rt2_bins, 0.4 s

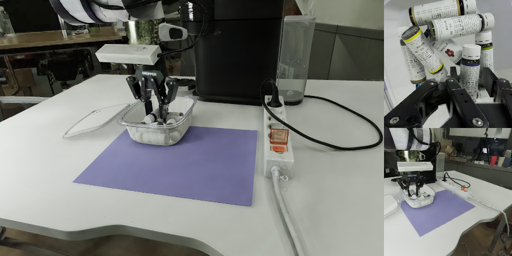R 619 49 41, 0 0 -100, 15 99 0, 38. Camera 73 -233 301, 84 29 -45, 30 -95 -5

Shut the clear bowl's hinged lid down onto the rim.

0 125 131 168 160 133 102 148
